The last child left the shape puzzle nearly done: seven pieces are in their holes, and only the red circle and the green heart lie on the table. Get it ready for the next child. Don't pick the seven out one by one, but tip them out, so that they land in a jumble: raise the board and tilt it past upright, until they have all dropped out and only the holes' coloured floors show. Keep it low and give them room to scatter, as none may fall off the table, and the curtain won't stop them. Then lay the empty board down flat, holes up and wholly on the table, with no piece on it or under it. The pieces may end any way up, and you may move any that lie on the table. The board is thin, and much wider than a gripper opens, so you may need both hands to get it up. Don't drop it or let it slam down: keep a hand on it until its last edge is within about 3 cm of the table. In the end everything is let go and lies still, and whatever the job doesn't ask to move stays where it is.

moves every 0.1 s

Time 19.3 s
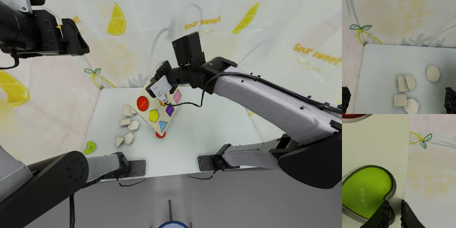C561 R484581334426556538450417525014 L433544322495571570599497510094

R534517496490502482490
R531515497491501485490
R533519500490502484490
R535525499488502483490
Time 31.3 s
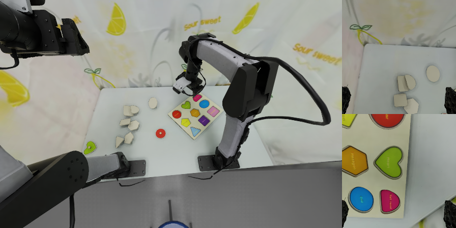C561 R527614350501600500431501572093 L433544322495571570599497510094

R500501498
hold
R500502499
hold
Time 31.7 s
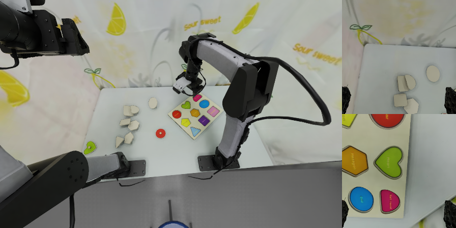C561 R527614350501600500431501572093 L433544322495571570599497510094

done
